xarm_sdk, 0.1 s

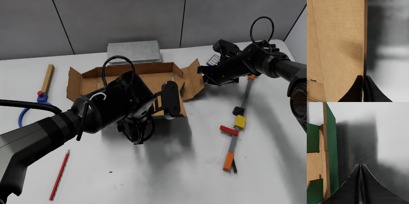R 494 -225 38, 41 40 -82, -3 -89 -45, 0. L 321 -2 133, 33 -1 -94, -94 1 -33, 2. Camera 12 -8 677, 54 -6 -84, -10 -99 0
right.set_servo_cartesian([494.2, -225.3, 37.8, -150.9, -20.9, -12.9])
right.set_gripper_position(0)
left.set_servo_cartesian([320.8, -1.8, 133.5, -160.5, -0.3, -90.9])
left.set_gripper_position(21)

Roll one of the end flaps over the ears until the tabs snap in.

right.set_servo_cartesian([496.0, -201.1, 22.2, -150.1, -21.2, -13.0])
left.set_servo_cartesian([320.8, -1.8, 133.4, -160.4, -0.2, -90.9])
left.set_gripper_position(0)
